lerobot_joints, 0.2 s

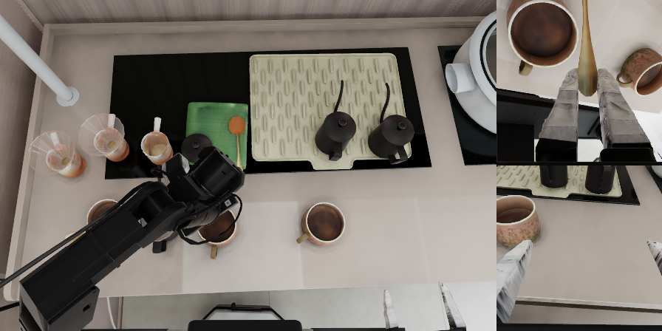R joints 0 2 -2 2 4 -3, 130 -322 136, 98 7 -17, 7 -100 4, 101. L joints -47 114 -111 64 2 -78, 284 45 160, 19 -25 -95, 50 -81 31, 16. Camera 154 -1 853, 30 -1 -95, 0 -100 1
{"right_j1.pos": -0.2, "right_j2.pos": 1.9, "right_j3.pos": -1.9, "right_j4.pos": 2.3, "right_j5.pos": 3.8, "right_j6.pos": -2.6, "right_grip.pos": 100, "left_j1.pos": -47.3, "left_j2.pos": 113.5, "left_j3.pos": -110.7, "left_j4.pos": 63.8, "left_j5.pos": 2.0, "left_j6.pos": -77.7, "left_grip.pos": 16}

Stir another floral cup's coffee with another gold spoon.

{"right_j1.pos": -0.2, "right_j2.pos": 1.9, "right_j3.pos": -1.9, "right_j4.pos": 2.3, "right_j5.pos": 3.8, "right_j6.pos": -2.6, "right_grip.pos": 100, "left_j1.pos": -47.4, "left_j2.pos": 115.4, "left_j3.pos": -118.0, "left_j4.pos": 72.4, "left_j5.pos": -4.8, "left_j6.pos": -83.7, "left_grip.pos": 0}
